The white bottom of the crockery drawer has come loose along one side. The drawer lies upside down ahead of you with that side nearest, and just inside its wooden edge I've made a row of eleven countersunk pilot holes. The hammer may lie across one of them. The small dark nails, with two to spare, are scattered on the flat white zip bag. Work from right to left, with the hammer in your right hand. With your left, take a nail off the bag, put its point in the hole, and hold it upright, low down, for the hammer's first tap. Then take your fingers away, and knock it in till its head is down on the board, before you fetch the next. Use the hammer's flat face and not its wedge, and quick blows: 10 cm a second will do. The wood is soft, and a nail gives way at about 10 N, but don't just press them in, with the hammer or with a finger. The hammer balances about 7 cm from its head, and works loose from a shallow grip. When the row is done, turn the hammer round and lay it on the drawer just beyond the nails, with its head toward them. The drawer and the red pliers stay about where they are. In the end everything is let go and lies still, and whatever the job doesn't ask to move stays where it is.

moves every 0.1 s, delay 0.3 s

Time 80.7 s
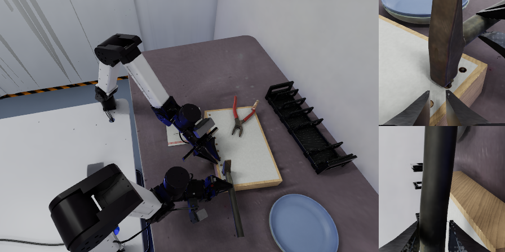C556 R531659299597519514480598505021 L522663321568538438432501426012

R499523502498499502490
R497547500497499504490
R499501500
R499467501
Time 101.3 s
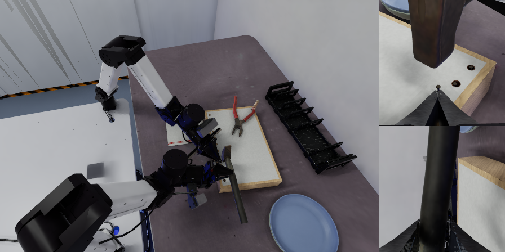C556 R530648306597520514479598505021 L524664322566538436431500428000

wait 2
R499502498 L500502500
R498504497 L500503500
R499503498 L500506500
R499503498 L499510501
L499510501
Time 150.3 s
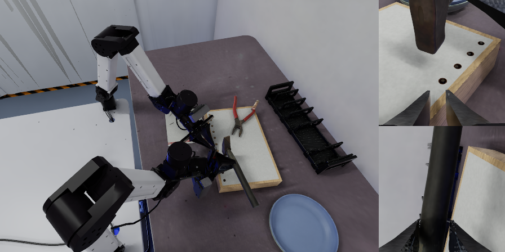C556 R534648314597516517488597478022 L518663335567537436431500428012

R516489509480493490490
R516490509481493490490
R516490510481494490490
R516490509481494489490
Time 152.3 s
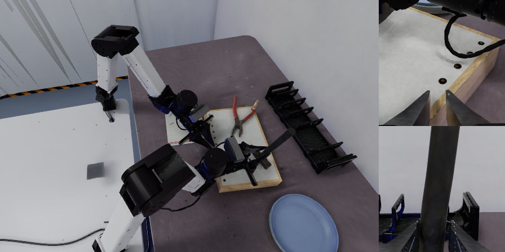C556 R561648324595491530531502405021 L518663335567537436431500428012

R499502503502497498490
R499501503502497497490
R499500503502497498490
R499502503502497499490
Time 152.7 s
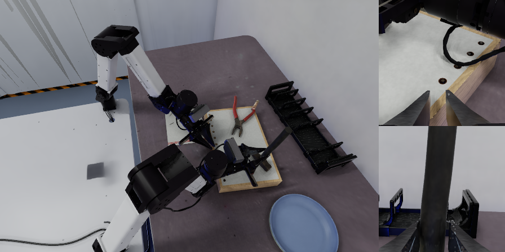C556 R562650324595490531531501405021 L518663335567537436431500428012

R500504503
R500506504
R499508503
R499508503
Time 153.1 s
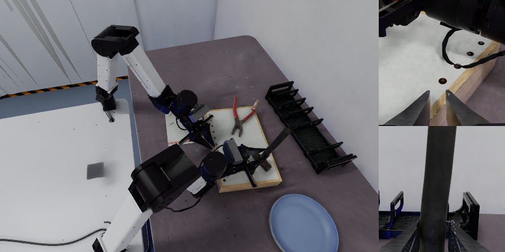C556 R562650324594488531531502405021 L518663335567537436431500428012

R499507503
R499507503499498502490
R499508503499498502490
R499508503499498502490
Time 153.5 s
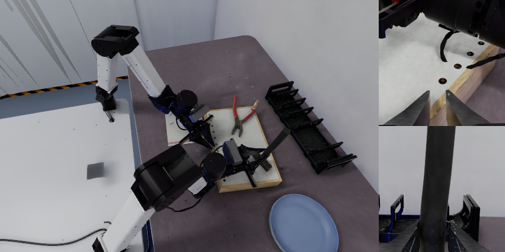C556 R562650324594486531531502405021 L518663335567537436431500428012

R499507504499497502490
R500507503499498502490
R499507503499498502490
R499507503
R499506502
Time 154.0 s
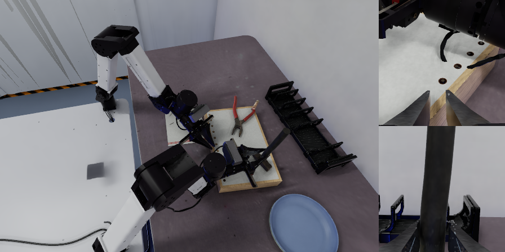C556 R562650324594485531532502405021 L518663335567537436431500428012

R499506502
R499506502
R499506502
R499505502
R499504502
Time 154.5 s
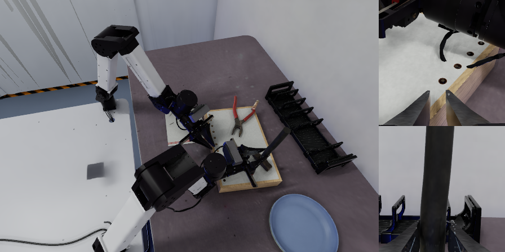C556 R562650324594485532532503405021 L518663335567537436431500428012

R499504502
R499504502
R499504502
R500504502
R500504501
R500504501
R500503501
R500503501
R499502499
R499501498
R499501498499500501521
R500501498499500501521
R501499497500501500516
R503485492504504495500
R503483492504504494500
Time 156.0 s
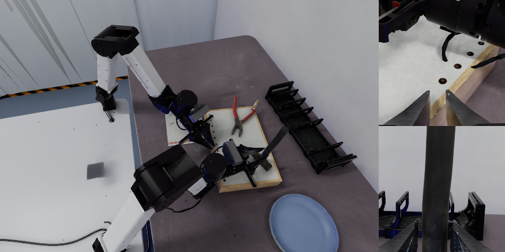C556 R561653326593490535535501406031 L518663335567537436431500428012

R503482492504504494500
R503485493503504495500
R503490494502503497500
R502493495501503498500
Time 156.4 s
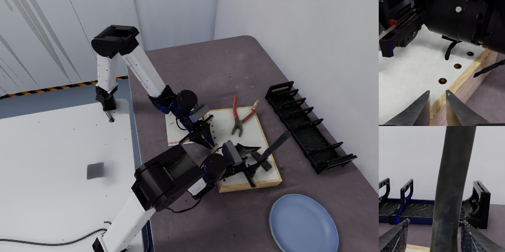C556 R561654326593491536536501407040 L518663335567537436431500428012

R502495497
R501497498
hold
hold
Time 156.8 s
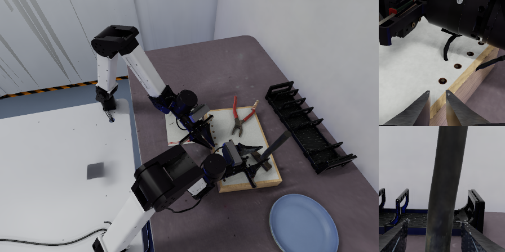C556 R561652325593488533534502406040 L518663335567537436431500428012

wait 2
R503502501501499506500 L494499509505500506500
R506503501501499511500 L487498518510500511500
R508505502502498514500 L486500521514500514500
R508508503502498515500 L486503519516500516500
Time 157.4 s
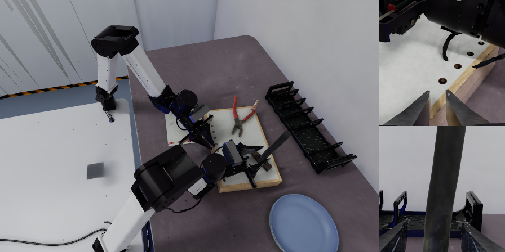C556 R562651324594489533533503406040 L517663336566540436431499428012

R505507504501498510500 L485506520517500517500
R502506503501498505500 L485506521517500517500
R501504502501499502460 L484506522517500517500
R500502502501499501460 L484505522517500517500
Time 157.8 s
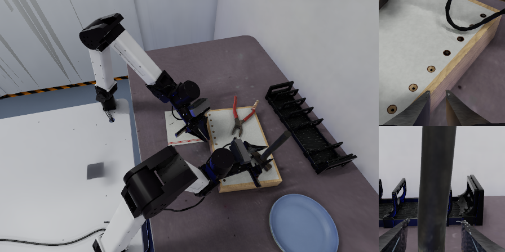C556 R564651324594502533533509406040 L513661343557562446431500428012

R498493502507501503475 L483505522517500517500
R495485501514502505481 L483506523517500517500
R491482501520504507481 L483507523516500517500
R489480502523504506481 L483507522516500517500
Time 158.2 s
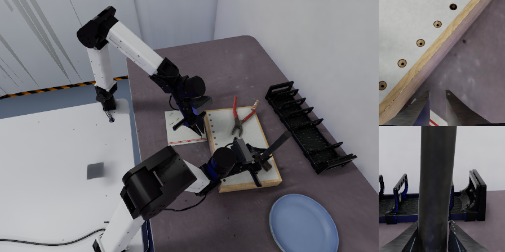C556 R564652325594503534533511406021 L508662350544580459431500428012

R488478502525504504490 L483507521516500517500
R488477501525505503490 L483507521517500517500
R488475500526506503490 L484507520517500517500
R486475499526506503490 L484507518516500517500
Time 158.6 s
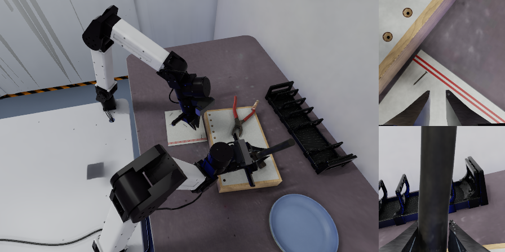C556 R561651324595509530525532409021 L503664357525594477431500427012

R485477499526505502490 L484508517516500518500
R484479499526506502490 L485508516516500518500
R483481499526506503490 L486509514516500518500
R482481499526506503490 L487509513517499517500
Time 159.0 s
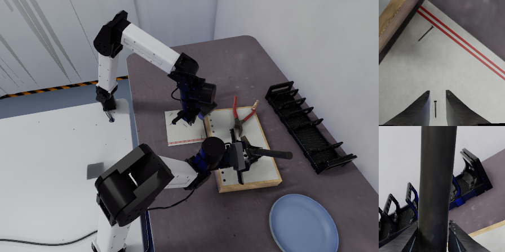C556 R555647324596511525515557419021 L499667364505600497432501427012

R483483498526506503490 L487514512515499516500
R483484498525506503490 L488519512514500514500
R482486498525506504490 L492512508508500509500
R482487498526506504490 L495503503504500504500
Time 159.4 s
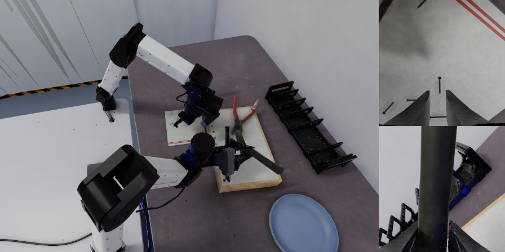C556 R548645323597512520503577437021 L495671369484597516431501427012

R483488498526506504490 L498497501
R484490498525506504490 L498497501
R485490498524507504490 L497498500
R488491499522506503490 L497498501
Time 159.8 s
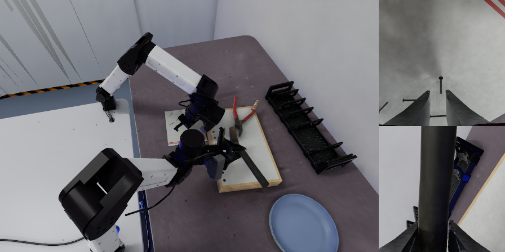C556 R540644323597517517491593463021 L494676371476594525431501427012

R492491499518505501490 L498499501
R494492498514504500490
R494492498512504500490
R494491499511504500490
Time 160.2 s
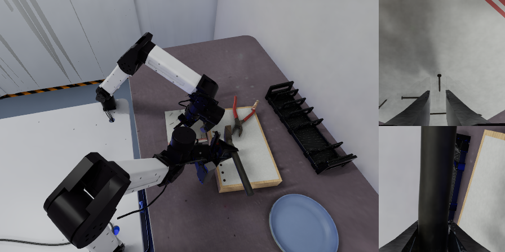C556 R535645322597520516483597484021 L493675371475594525431501427012

R494492499511504499490
R494492499511503499490
R496491499509503499490
R499488499507503498490
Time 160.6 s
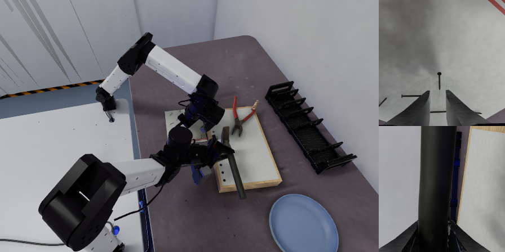C556 R532646322596522515478598496021 L493675371475593525431501427012

R501489499504502497490
R502488499504502497490
R502488500504502497490
R502488500503502497490
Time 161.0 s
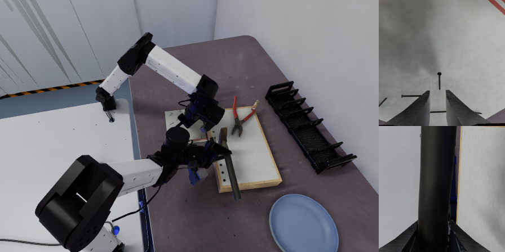C556 R530647322596523515476597501021 L493675371475593525431501427012

R502490500503502497490
R501492501502501498490
R500495501
R500498501
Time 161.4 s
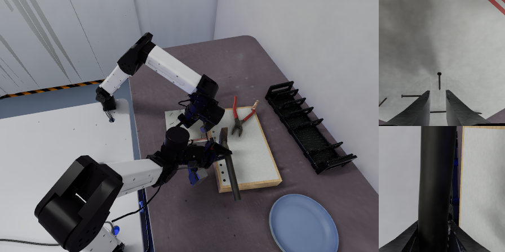C556 R531645321597521514478598503021 L493675371475593525431501427012

hold
hold
hold
hold
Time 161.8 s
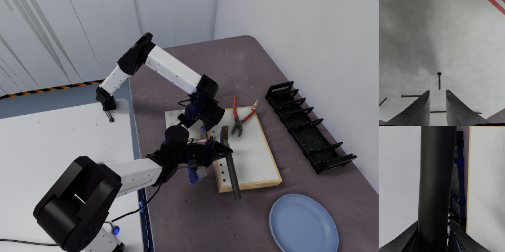C556 R531644321597520514479598505021 L493675371475593525431501427012

L499506500
L499511501
L499514500
L499514500
L500509500
L500505500
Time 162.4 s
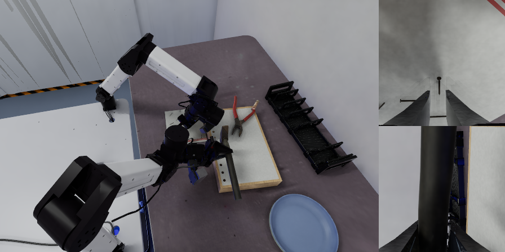C556 R531644321597520514479598504021 L493678371475593526431501427012

L500504500500500500488
L500504500500500500488
L499504500
L499504499
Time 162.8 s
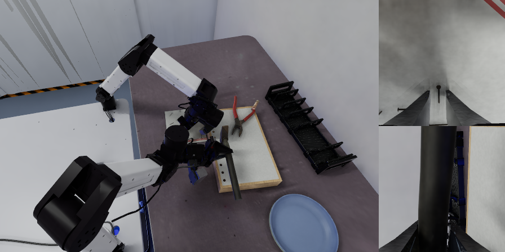C556 R531644321597520514479598504021 L493679371475593526431502427007

L499504499
L499504499
L502490496496500497500
L504475493492500493500
L507473491487500488500
L508478491485501485500
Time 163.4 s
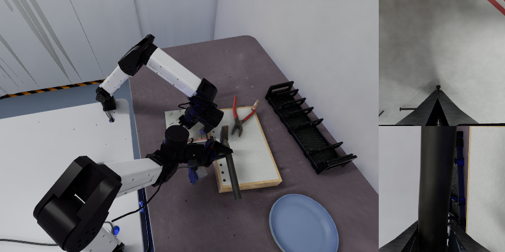C556 R531644321597520514479598504021 L493679371475593526431502428000

L510486489484501485500
L512486486484501484500
L514486484484501483500
L515486483484501483500
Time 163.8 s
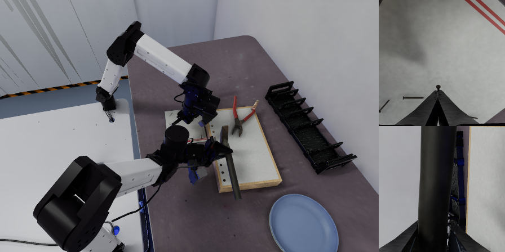C556 R531644321597520514479598504021 L495671368492599509432501427000

L517487482483501483500
L517487482483502482500
L518488481483502482500
L519487480483501482500
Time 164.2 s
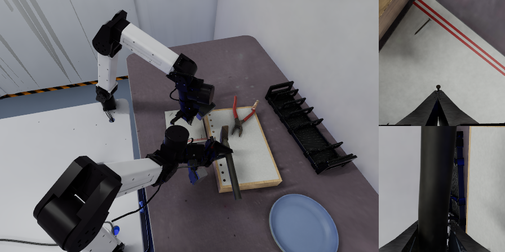C556 R531644321597520514479598504021 L498667364509599492432501427000

L520487480483501482500
L520487480483501481500
L520488480483500481500
L521487480483500481500
